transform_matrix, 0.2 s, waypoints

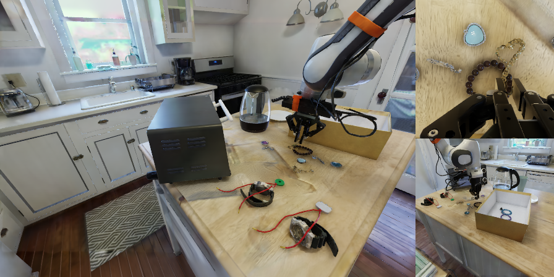R 533 -154 58, 6 -1 -100, 99 9 6, 16. Camera 302 467 382, 71 -53 -47, -63 -78 -6
matrix: -0.094 0.994 0.063 0.533 0.996 0.094 -0.007 -0.154 -0.013 0.062 -0.998 0.058; gripper: 0.016

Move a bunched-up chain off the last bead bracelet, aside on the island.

matrix: -0.102 0.991 0.082 0.533 0.994 0.104 -0.023 -0.156 -0.032 0.079 -0.996 0.057; gripper: 0.000
